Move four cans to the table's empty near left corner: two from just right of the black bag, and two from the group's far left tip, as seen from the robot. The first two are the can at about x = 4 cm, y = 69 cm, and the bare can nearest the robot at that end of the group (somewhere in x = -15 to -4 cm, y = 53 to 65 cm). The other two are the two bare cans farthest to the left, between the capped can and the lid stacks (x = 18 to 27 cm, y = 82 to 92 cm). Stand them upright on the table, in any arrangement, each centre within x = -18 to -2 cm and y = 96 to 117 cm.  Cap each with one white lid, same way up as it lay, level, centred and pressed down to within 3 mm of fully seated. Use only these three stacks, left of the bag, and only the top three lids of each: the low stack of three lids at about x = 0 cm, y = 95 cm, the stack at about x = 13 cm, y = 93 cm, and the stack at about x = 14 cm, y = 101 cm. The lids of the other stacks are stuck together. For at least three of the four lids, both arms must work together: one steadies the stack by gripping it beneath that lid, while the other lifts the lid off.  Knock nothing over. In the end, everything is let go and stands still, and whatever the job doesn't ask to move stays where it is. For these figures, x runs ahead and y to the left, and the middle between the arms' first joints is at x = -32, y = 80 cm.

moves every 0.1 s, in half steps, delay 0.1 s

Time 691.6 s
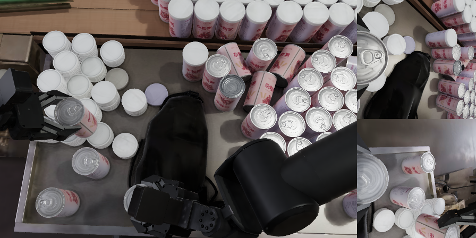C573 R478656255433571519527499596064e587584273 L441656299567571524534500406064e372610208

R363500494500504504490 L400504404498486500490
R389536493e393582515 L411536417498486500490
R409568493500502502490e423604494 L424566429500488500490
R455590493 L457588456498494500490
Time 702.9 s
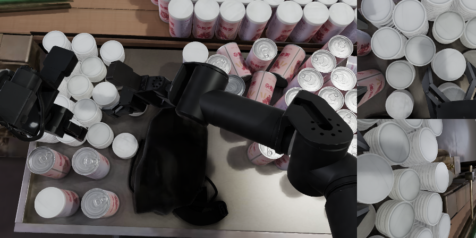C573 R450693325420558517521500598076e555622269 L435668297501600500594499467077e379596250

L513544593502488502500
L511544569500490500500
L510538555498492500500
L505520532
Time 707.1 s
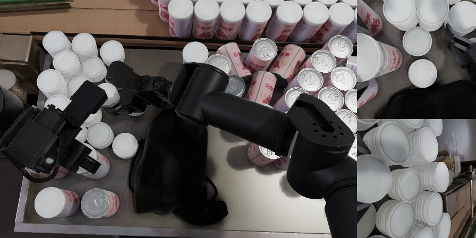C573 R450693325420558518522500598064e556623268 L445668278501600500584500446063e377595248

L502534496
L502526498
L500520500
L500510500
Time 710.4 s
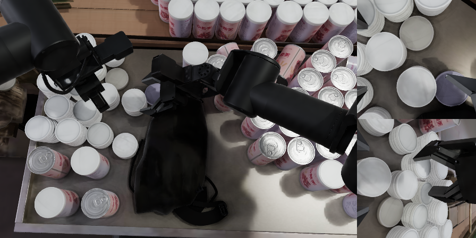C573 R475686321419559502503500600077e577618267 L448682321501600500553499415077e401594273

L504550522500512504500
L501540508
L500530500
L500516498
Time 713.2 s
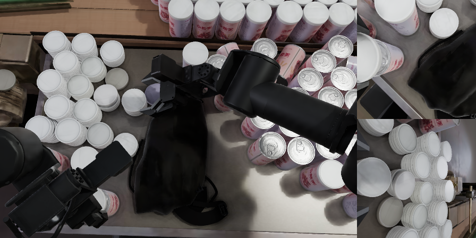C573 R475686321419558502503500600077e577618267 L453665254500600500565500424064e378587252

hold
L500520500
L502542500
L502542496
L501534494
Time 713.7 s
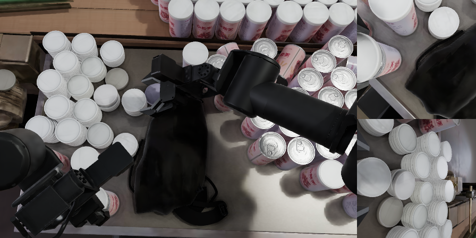C573 R475686321419558502503500600077e577618267 L453670254500600501566500424064e379589252

L502526498
L502520498
L500510498
L500504498
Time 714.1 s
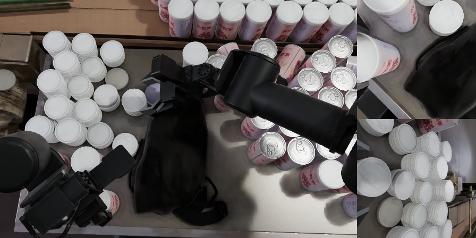C573 R475686321419558502503500600077e577618267 L453675254500600500566500424064e380591253

hold
hold
L500504500
L500508500
L500506500
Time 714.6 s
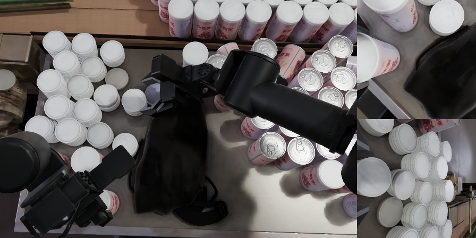C573 R475686321419558502503500600077e577618267 L453675254500600500565500424064e380591253

L500504500
L500504500
L500504500
L500504500
L500504500
L500504500
L500504500
L500504500500498500514
L500504500500498500514
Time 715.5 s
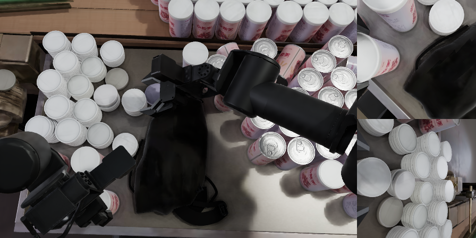C573 R475686321419558502503500600077e577618267 L453676254500600500565500424064e380591253

L500504498500498500512
hold
hold
hold
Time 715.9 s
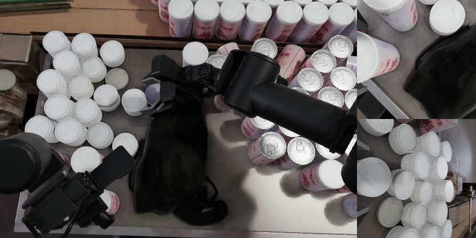C573 R475686321419558502503500600077e577618267 L453676254500600500566500425076e380591253

hold
L501464506500498500500
L501426510500496500500
L509438567504476500500
L516470615504456500500
L516490641504446500500
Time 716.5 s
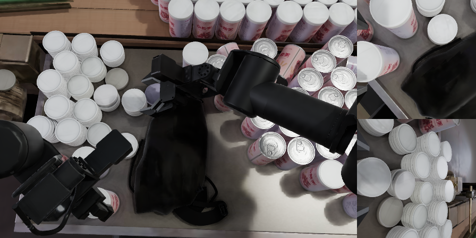C573 R475686321419558502503500600077e577618267 L454667260500600498575499434076e380587253

L516496637502446500500
L516506635502448500500
L518514635502448502500
L516538621500454500500e545528544
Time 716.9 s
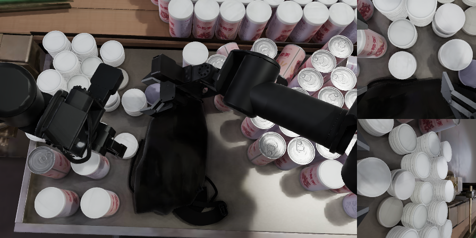C573 R475686321419558502503500600077e577618267 L457667288500600500594499467076e385586261

L515556609500462500500e546540542
L512560581500470500500
L512550563500478500500
L507528531500488500500
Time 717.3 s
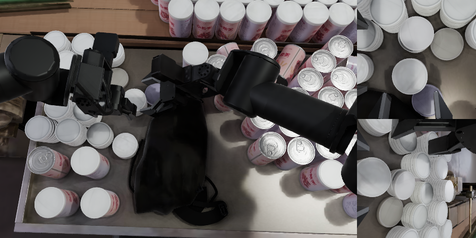C573 R475686321419558502503500600077e577618267 L460677308500600500600500492076e393591268

L503508510
hold
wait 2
R486522497 L515510527
R471544495 L529518551
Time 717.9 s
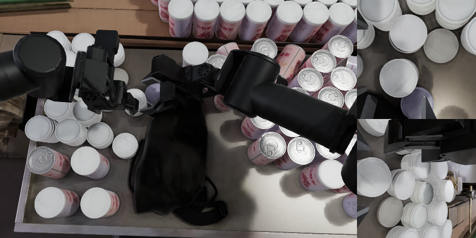C573 R474686322419558502503500600077e576619267 L461680311500600500600500496076e397593271

R473550493 L536530553
R486544497 L535538545
R496524500 L527542523
R500512498 L517540508
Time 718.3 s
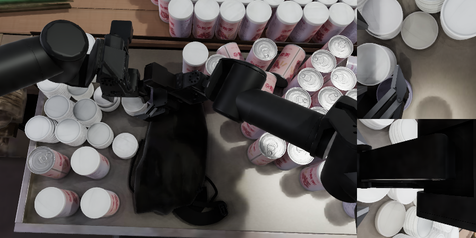C573 R470694321419558502503500600077e570622266 L467686321500600501600500496076e407596276

L508532499
L504524500
R502500500500498500482 L502514500
R502498500500498500482 L500508500
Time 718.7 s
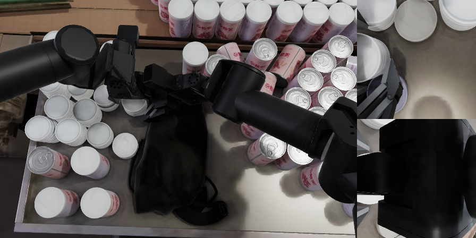C573 R470695321419558502503500600074e569623266 L469691321500600500600500496076e411598278

R502498502502500500487 L500500500500500500460
R502498502502500500495 L500498500500500500460
R504500502500500498495 L500496498500500500464e498508496
R502498502500500500495 L500496498500500500468
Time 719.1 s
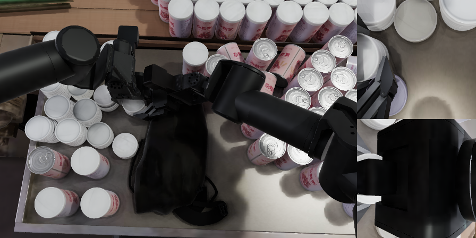C573 R469695321419558502502500600064e569623266 L469691321500600500600500496063e411599277

R502500502500500500505 L502486500500500498468
L502476500500500498468
R504502502 L485456495
R504504502 L469440493
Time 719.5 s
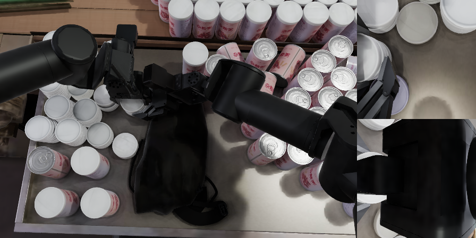C573 R469694321419558502502500600064e569623266 L468688321500600500600500496063e408598276

L445430477500504500490
L439424458500508500490
L432426443502510500490
L429430435502512498490
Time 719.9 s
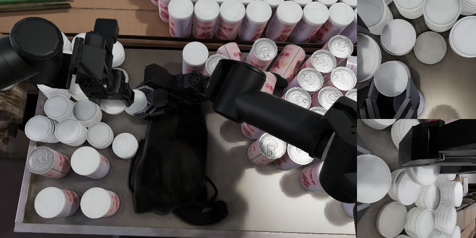C573 R470695321419558502503500600064e570623266 L457675314500600500600500492063e396592270

L422446425500514498490
L418460424500514500490
L415482420500514500490
L413494416502514500490
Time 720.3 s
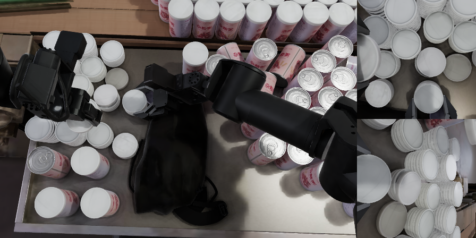C573 R470695321419558502502500600064e570623266 L441666299500600500598500482063e381587254

L415500418500514500490
L422500422500514500490
L437500438500510500490
L451498449500508498490
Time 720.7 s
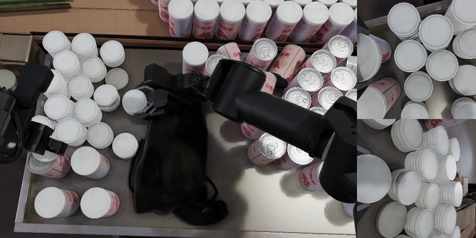C573 R470695321419558502502500600064e570623266 L424666283500600500596500472063e371586236

L473498475
L491498493
hold
hold
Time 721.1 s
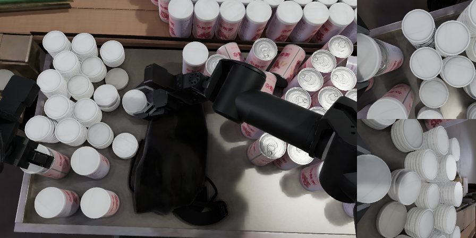C573 R470695321419558502502500600064e570623266 L420666278500600500595500470063e369585229

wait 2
L500516504
L498536504
L498540500
L500536496
L500528496
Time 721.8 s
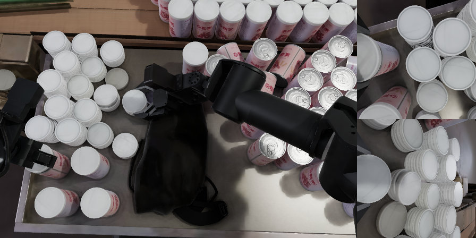C573 R470695321419558502502500600064e570623266 L420671279501600501595500469063e369586230

L500522496
L500514498
L500508498
L500504498
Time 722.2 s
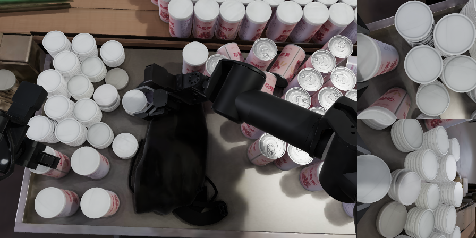C573 R470695321419558502502500600064e570623266 L420674279501600501595500469063e369587231

L500504498
L500504498
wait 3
R500500500500500500517 L500502498498498500518
R500500500500500500517 L500502498498498500518
R500500500500500500513 L500502498500500500515
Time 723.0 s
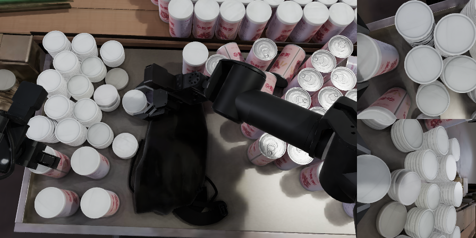C573 R470695321419558502502500600072e570623266 L420675279501600500595499470070e369587231

hold
hold
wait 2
R514474501 L498476500
R528448499 L498452500
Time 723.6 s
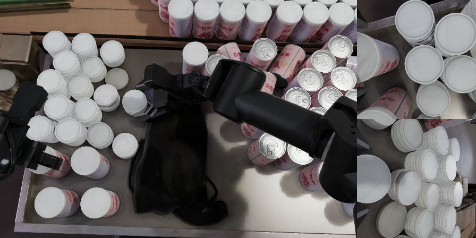C573 R470694320419558502502500600080e571622266 L420674278501600500595499470079e369587231

R547432507 L485438508
R553428509 L473436509
R549438507 L463450510
R543448506 L461464510
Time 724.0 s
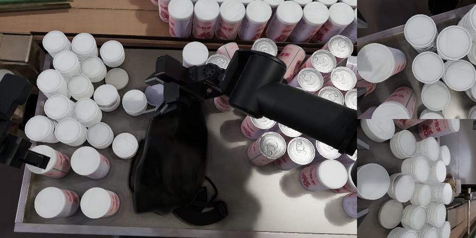C573 R478682320419558501502500600080e581616266 L416663278501600499595499470079e368585228

R524472504 L477480506
R511488505e509502493 L492490505
R502496502e501508494
R502498502
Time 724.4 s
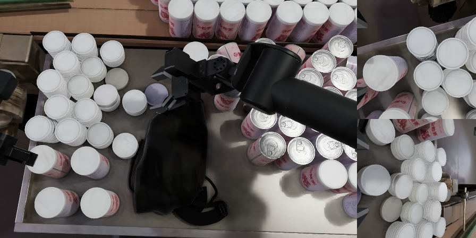C573 R482677320419558502502500600080e586614265 L412660279501600500595499470079e368584225

R504500504
R506502503
R504500504
hold
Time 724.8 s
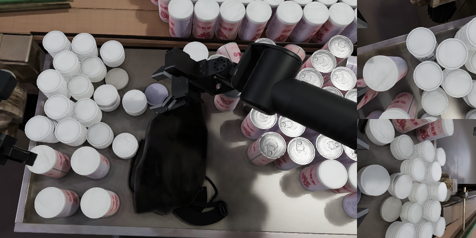C573 R482677320419558502502500600080e586614265 L412660279501600500595499470079e368584225

hold
hold
hold
hold
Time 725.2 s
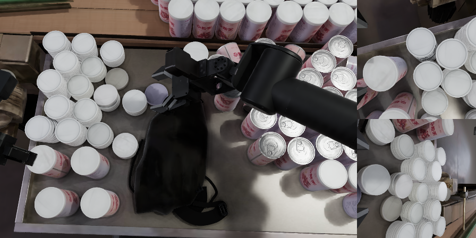C573 R482677320419558502502500600080e587614265 L412660279501600500595499470079e368584225

hold
hold
hold
hold
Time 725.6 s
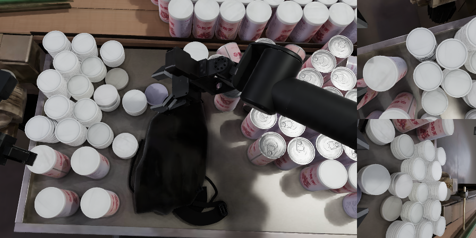C573 R482677320419558502502500600080e587614265 L412660279501600500595499470079e368584225

hold
hold
hold
hold
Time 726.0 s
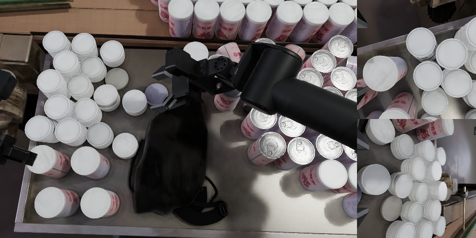C573 R482677320419558502502500600080e587614265 L412660279501600500595499470079e368584225

done
